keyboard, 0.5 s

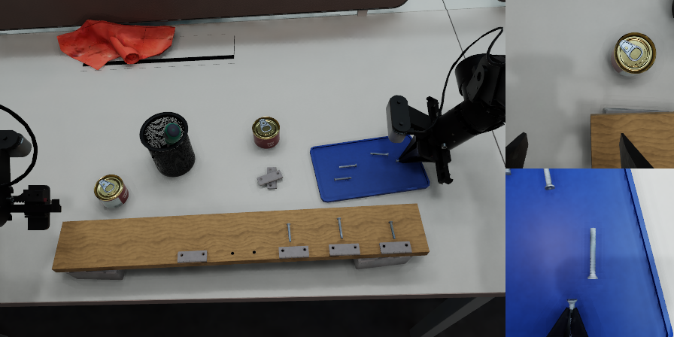R 241 676 431, -50 86 5, 11 1 99, 3. L -375 551 290, 1 86 50, 100 1 -3, 57. Camera 691, -6 85 53, 100 7 0

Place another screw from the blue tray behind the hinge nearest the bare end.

R> r26 w1 x3
